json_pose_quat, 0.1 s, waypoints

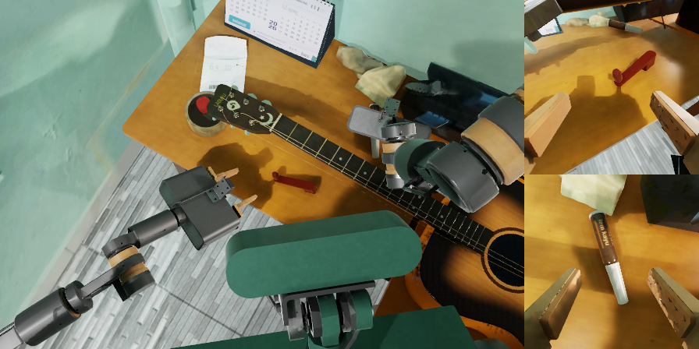R 490 -245 81, 36 -18 -91, -45 -89 0, 46. L 411 55 68, 39 -81 -44, -90 -44 0, 59. Camera 127 55 1089, 28 -4 -96, -15 -99 0
{"right": {"position": [0.490, -0.245, 0.081], "rotation": [0.048, 0.951, -0.228, 0.202], "gripper": 0.046}, "left": {"position": [0.411, 0.055, 0.068], "rotation": [0.280, 0.720, -0.451, 0.447], "gripper": 0.059}}

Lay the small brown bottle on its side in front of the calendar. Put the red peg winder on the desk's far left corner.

{"right": {"position": [0.489, -0.245, 0.082], "rotation": [0.048, 0.951, -0.229, 0.203]}, "left": {"position": [0.413, 0.042, 0.067], "rotation": [0.277, 0.718, -0.453, 0.450], "gripper": 0.057}}
